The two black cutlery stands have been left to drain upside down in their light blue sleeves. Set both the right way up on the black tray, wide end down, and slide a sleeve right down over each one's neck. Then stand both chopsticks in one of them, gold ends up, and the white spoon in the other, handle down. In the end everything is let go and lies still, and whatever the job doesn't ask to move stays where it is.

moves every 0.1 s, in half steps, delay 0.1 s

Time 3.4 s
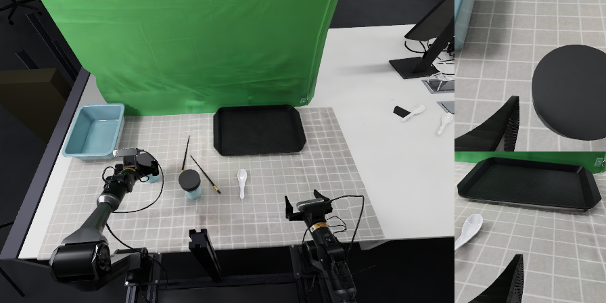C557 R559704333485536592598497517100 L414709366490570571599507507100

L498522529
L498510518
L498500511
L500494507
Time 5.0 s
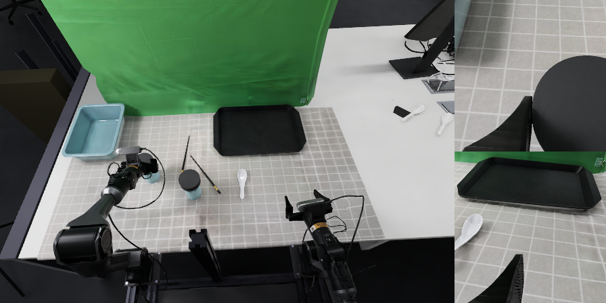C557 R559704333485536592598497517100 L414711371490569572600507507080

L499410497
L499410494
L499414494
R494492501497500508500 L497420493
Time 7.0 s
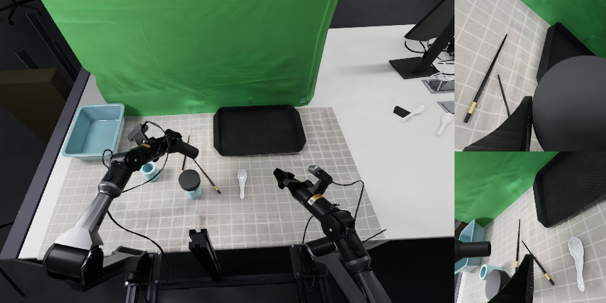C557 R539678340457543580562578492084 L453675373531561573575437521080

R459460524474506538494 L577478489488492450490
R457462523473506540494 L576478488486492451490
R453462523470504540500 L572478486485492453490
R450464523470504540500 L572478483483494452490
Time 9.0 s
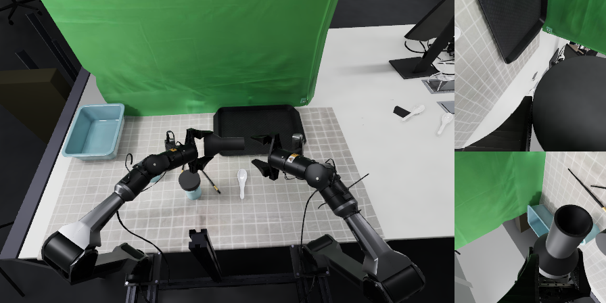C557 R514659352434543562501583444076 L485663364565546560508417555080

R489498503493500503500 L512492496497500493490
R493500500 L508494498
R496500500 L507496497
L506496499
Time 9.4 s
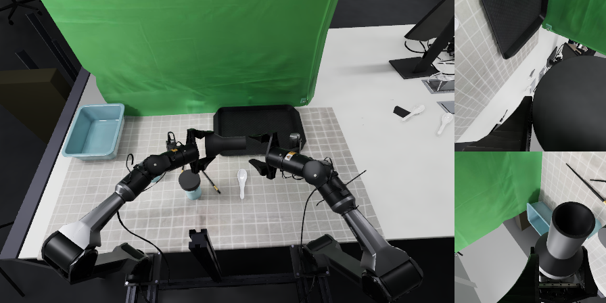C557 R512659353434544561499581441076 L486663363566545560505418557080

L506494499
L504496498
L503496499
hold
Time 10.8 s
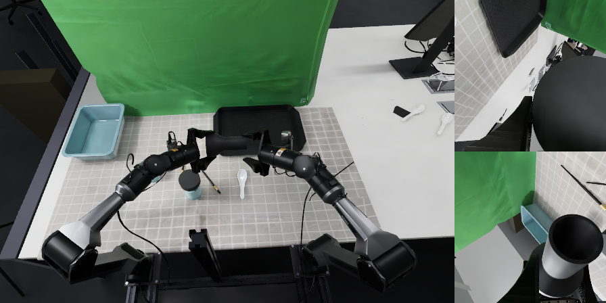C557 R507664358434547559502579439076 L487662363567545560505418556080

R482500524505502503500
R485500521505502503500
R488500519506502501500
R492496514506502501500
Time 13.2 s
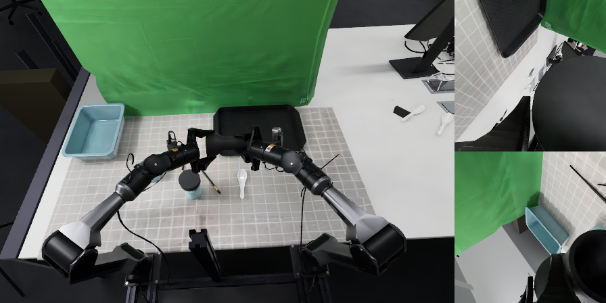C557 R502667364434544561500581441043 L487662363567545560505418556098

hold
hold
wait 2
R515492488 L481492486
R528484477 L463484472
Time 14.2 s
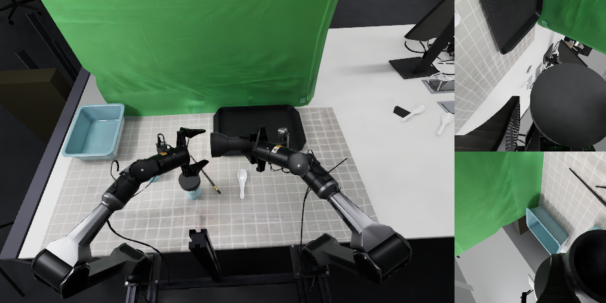C557 R506665361435545561502581442043 L479657357567543560504417555099

R525504544518496471490 L463520465513510529500
R525510565523496463490 L472536473517514537500
R526518575524494458490 L478540479521518542500
R531522578525494457490 L480542483523518543500
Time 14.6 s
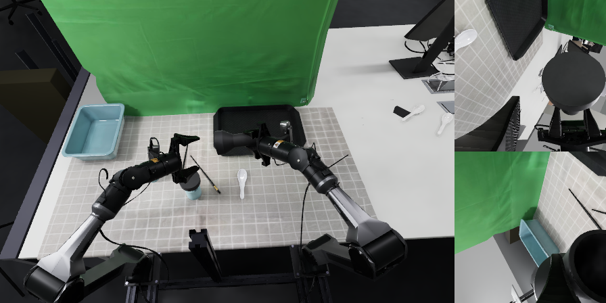C557 R511667370443550565519585451043 L475660351563549560521414547099

R535520581526494455490 L480542483523518543500
R536518582526492455490 L480542483523520543500
R538518583526492455490 L482540484524520541500
R543520583524492454490 L481538486524522541500
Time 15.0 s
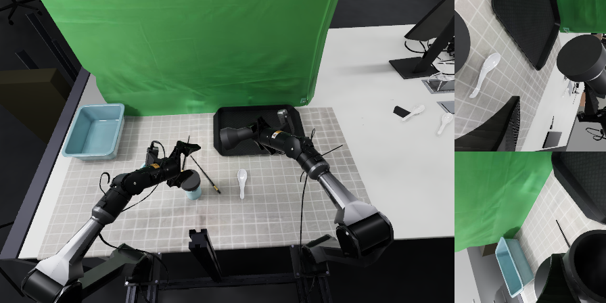C557 R516672381451555568539583461043 L472667349559554560541416536099

R544520581524492454490 L481536486524522541500
R546520581522490453490 L480532487524522541500
R547522579522490453490 L480532487524522541500
R551524577520488453490 L478534486524522541500
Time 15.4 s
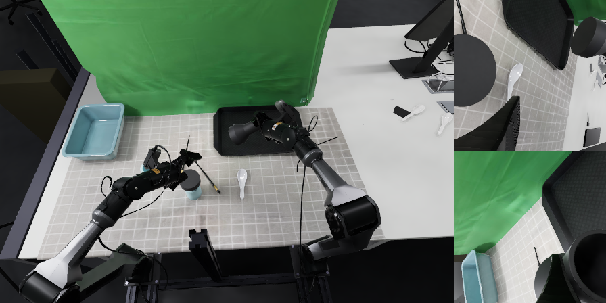C557 R522678393461559571561574472043 L470674346554559560561423519099

R552524575518488452490 L478534486524522541500
R537512554513492468490 L484520492516516527500
R537512551513492468490 L484518495516516527500
R542516557513490464490 L483520494519518530500
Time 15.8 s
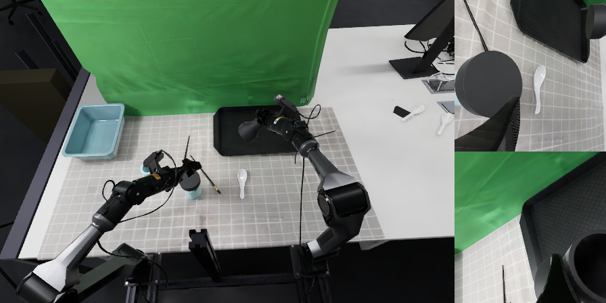C557 R529683403470562573578560482043 L468680343550562560576435504099

R537510547512492470490 L483518494516512524500
R542516550511490467490 L483518494516514527500
R546518555513490464490 L481520493519518530500
R538512545511492471490 L484514495516514524500
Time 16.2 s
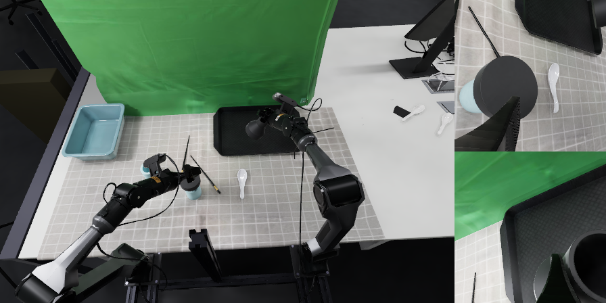C557 R535688411477563574588546489043 L466684342546564561584446493099

R544516546510490469490 L484516495516516527500
R548520551509488463490 L483518494518520528500
R539512543509490470490 L484514495514516523500
R544518544508490468490 L482516496516518527500
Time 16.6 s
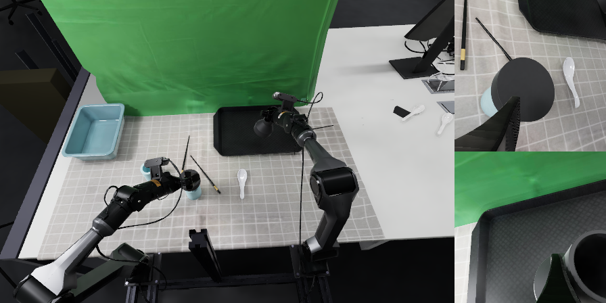C557 R542693418483565575595530496043 L463688340544566561589459480099

R550524548509488463490 L480518495517518529500
R543514541509490470490 L483514497516514524500
R539528536507490474490 L483514497515516526500
R535542534506490475490 L482516496518520528500
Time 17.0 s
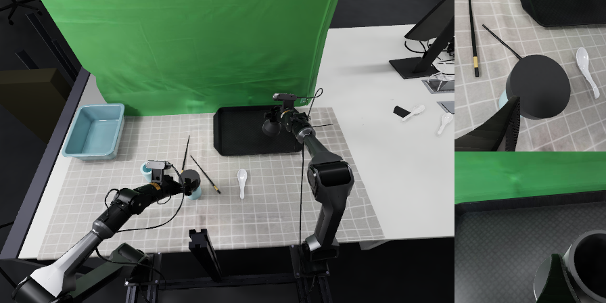C557 R549699424490566575599512503043 L460692339540567562591474469099

R528532527506494483490 L484512495514516523500
R522538518505496489490 L484514495515518526500
R515544514505498492490 L482516496517520529500
R511546509504498493490 L482518496517522529500
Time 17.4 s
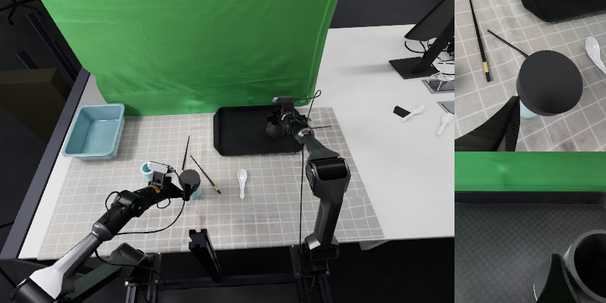C557 R551706427492565575600505506043 L458695338538568562590487459099

R510542506 L482516496515522528500
R507530504 L486510496512516522500
R507522504 L487506499511512516500
R507512504 L490502501508506510500
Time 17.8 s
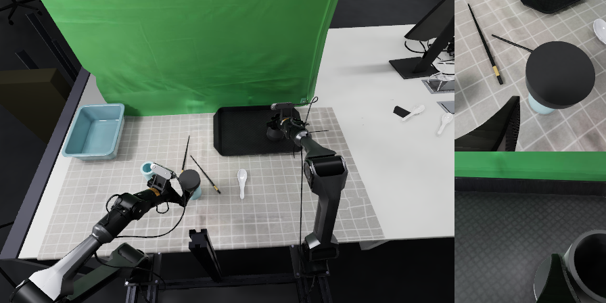C557 R552713427493565575600502508043 L455698336536569563586502449099

R507506504 L493500500506504506500
R506506501500502500537 L494498501
R507506500500502500537 L496498502
R507506500499502502530 L496498502
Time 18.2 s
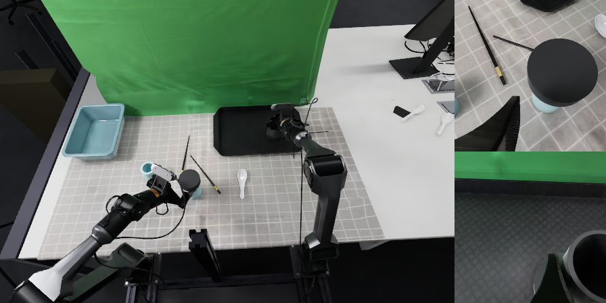C557 R552714428493564577600502508058 L455699336536569563584505447099

R507506500499500502511 L496498502
R506506499 L496498502
R504504500 L497498501
hold
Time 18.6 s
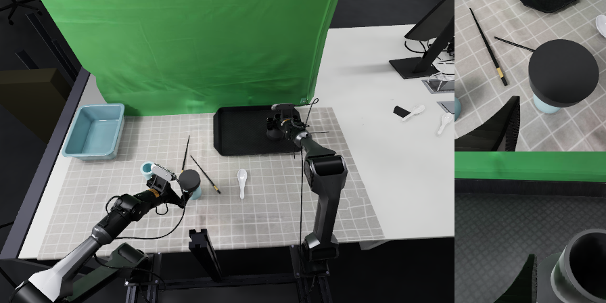C557 R553714428493564576600503507079 L454699336535568564584506446099

R502488485
R502476471
R504456455
R503438450
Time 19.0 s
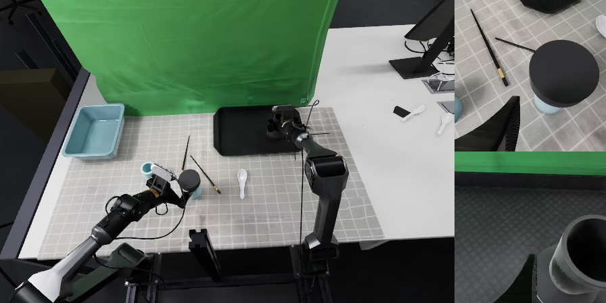C557 R553713424493565576600503507079 L454699336535568564584507446099

R503428450
R504432453
R504442460
R503454464
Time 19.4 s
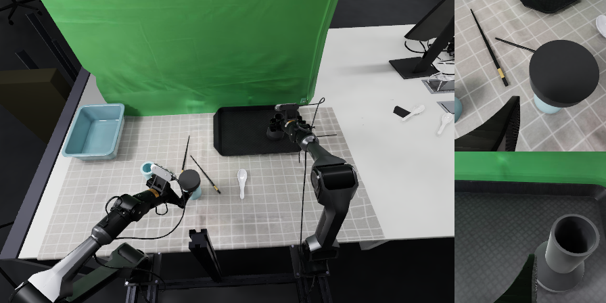C557 R554703418492563577600503508079 L454699336535568564584507446099

R504464472
R501470475
R502474478
R503478480
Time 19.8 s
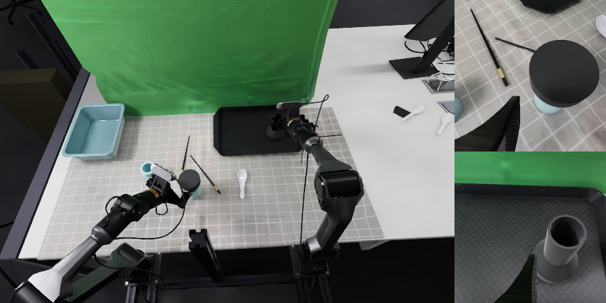C557 R554697414492563577600503508079 L454699336535568564584507446099

R502480482
R501480484
R501480484
R501482484
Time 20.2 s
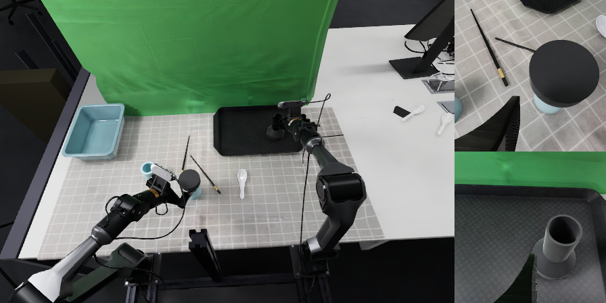C557 R554695412492563577600503508079 L454699336535568564584507446099

R500486488
R501490491
R501494491
R500492493
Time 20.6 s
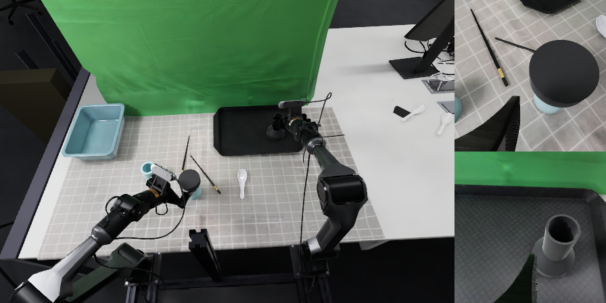C557 R554694412492564577600503508079 L454699336535568564584507446099

R500492493
R500494493
R500494496
R501496498
hold
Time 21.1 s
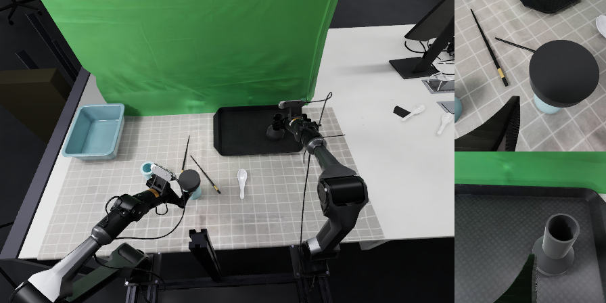C557 R554693411492564576600503508079 L454699336535568564584507446099

hold
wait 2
L508518517
L517534534500498500500
L523546547
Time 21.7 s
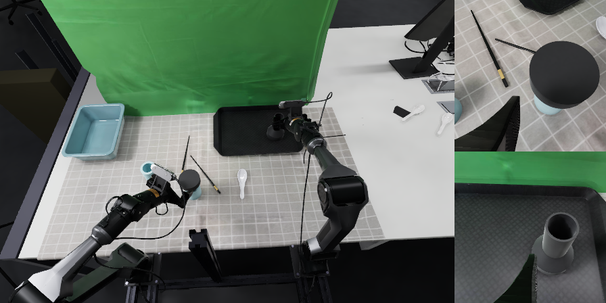C557 R554693411492564576600503508079 L455699337535568565584507447099

L527554552
L527550547
L525546544
L521538534
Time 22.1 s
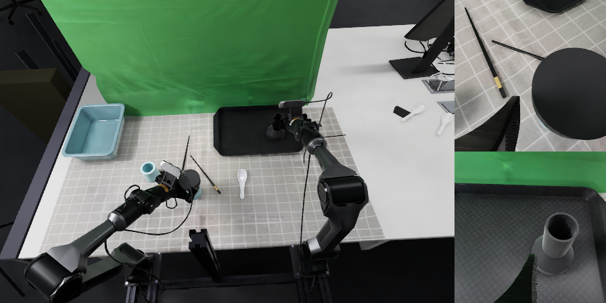C557 R554693411492564576600503508079 L459708345534569564584507447099

L516528527
L509518515
L505510508
L502506504
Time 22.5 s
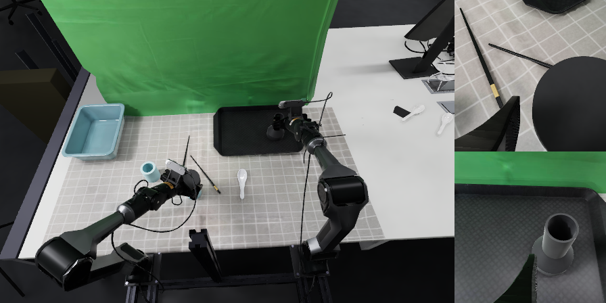C557 R554693411492564576600503508079 L461712349535568565585507447099

L502506504
L502506504
L501506503
L501504503500498500460
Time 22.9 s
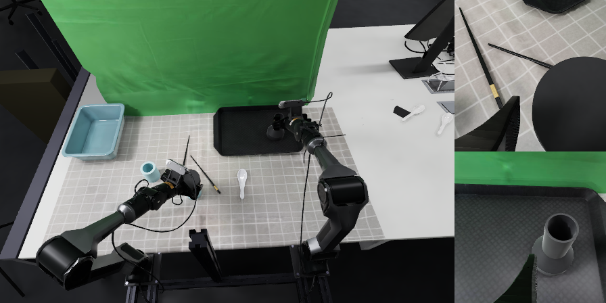C557 R554693411492564576600503508079 L461713349535568564584507447099

L502502501500498500460
L500502500500498500460
L500502500502500501460
L501502498500502500460
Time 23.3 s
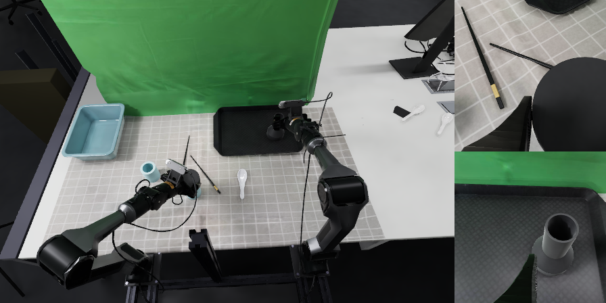C557 R554693411492564576600503508079 L461713349534568565585507448080

L501502498500502500460
L501478498
L499452497
L498426499
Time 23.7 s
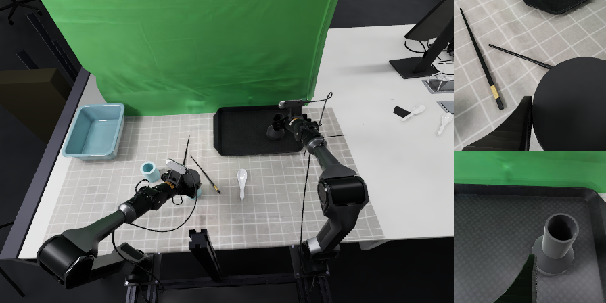C557 R554693411492564576600503508079 L461712349534569564585507447080

L499404502
L499398502
L498400499
L497408498
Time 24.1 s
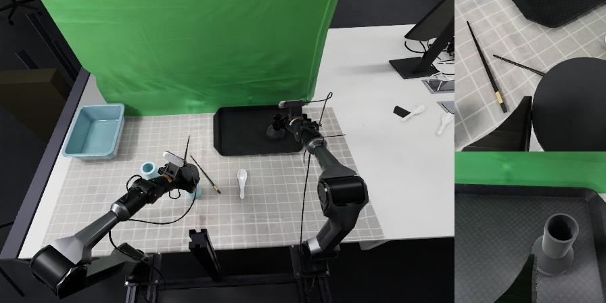C557 R554693411492564576600503508079 L461700349534569564585507447080

L497412498
L502420497501496494490
L507428497497494489490
R489494491499504506500 L515446498493488477490
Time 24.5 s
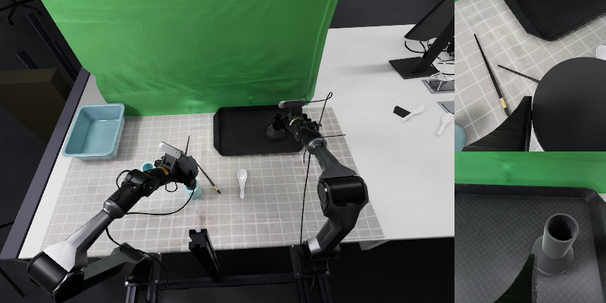C557 R554693411492564576600503508079 L462687350534569564586505449080

R479488485498506515500 L524462499490484468490
R466478472497510527500 L532472498485480460490
R457474464497512536500 L535472501483478456490
R450474455494516543500 L536470506484476454490
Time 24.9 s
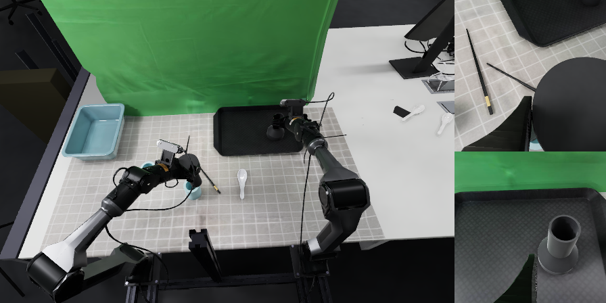C557 R552689409491563577599511503079 L465684349538569562589490456080

R448476451493516545500 L538468507484476454490
R447478448490516546500 L537468509484476454490
R448478447489514548500 L537466509483476456490
R449480445488514546500 L534466509481476455490
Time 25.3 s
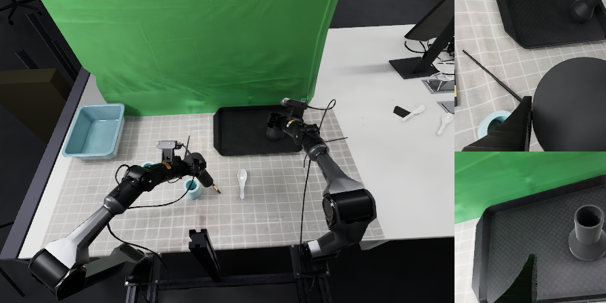C557 R545683402483561577593535493079 L471681350545567560589466471080

R449480445488514546500 L533464511481476455490
R451480443486512545500 L531464510481476455490
R451480443485512547500 L530464512481476455490
R452482442483510546500 L527464514481476455490
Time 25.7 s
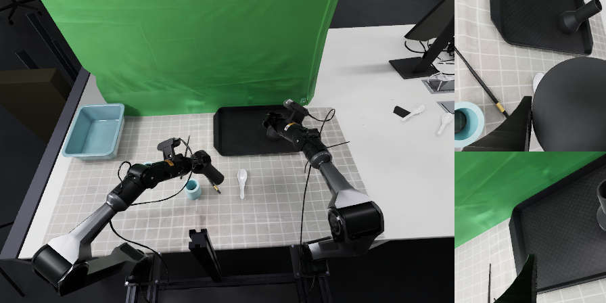C557 R536677392472559576578560482079 L477677351551563558581442492080

R453482440483510546500 L525462516481476455490
R454484438481508545500 L523462516481476458490
R454484438481508545500 L523462516480476457490
R455484436479508546500 L520462517480476457490
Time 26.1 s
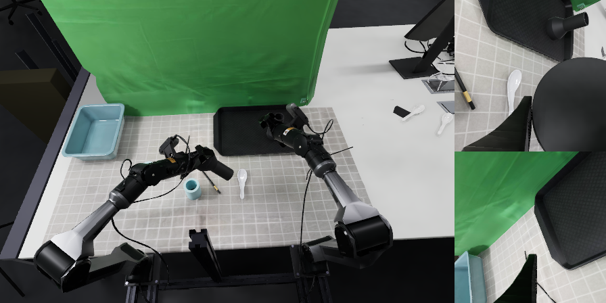C557 R529671383462556574559576473079 L481674354557559557567426510080

R456484435479508546500 L520462517480476457490
R457484433477506545500 L519462519479476458490
R457484433477504545500 L516462519479474458490
R460486432475502543500 L515462521479474458490
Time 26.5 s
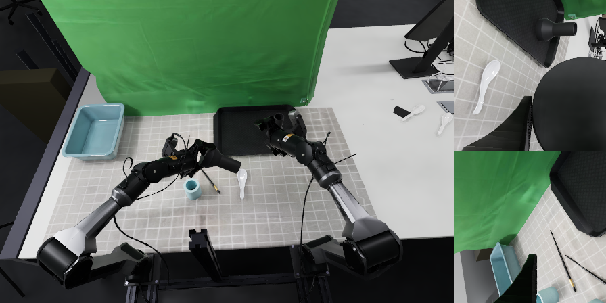C557 R523667374453552571540584464079 L484671356561556557550418527080

R461486431474502542500 L513462520479476458490
R473496453480502528500 L510466514486484470490
R475498456481500526500 L509468512487486471490
R477498457482500524500 L508468514488486474490
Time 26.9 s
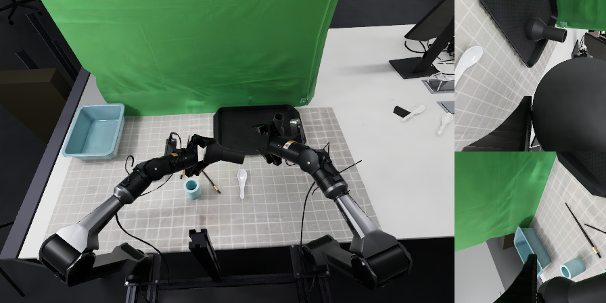C557 R518662364444548567519587454079 L486668359563552557530415543080

R476498455482498524500 L508468514488486474490
R482502468485498517500 L505472510494490480490
R484504473487498513500 L504474509494490482490
R485506474488498511500 L503474511496492483490
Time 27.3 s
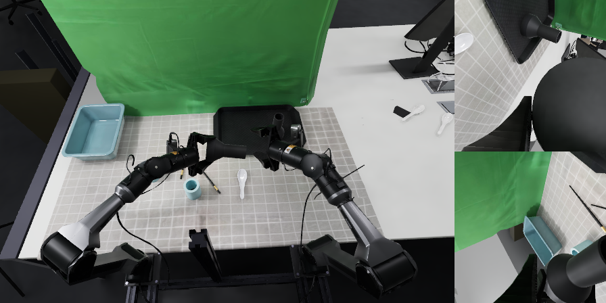C557 R515660360439546565509585449079 L486666361565550558520416550080

R485504474488498511500 L501476510495492485490
R487506475488498511500 L502474508495492485490
R488508478489498510500 L502474508497494486490
R488508478490498508500 L502474508498494487490
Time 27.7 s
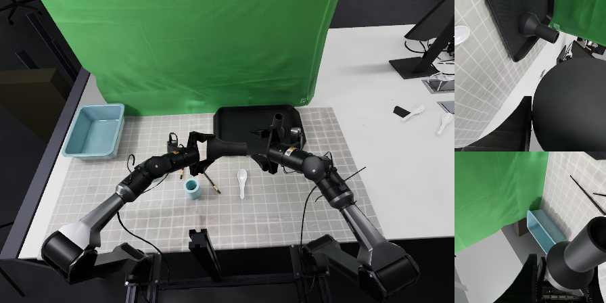C557 R514659356436544563503583445079 L487665362566549558512418555080

R488508478490498508500 L502474508498494487490
R489508479490498508500 L502474508498494487490
R492510486492498505500 L500476507501494491490
R492510490493496503500 L501478506503496492490
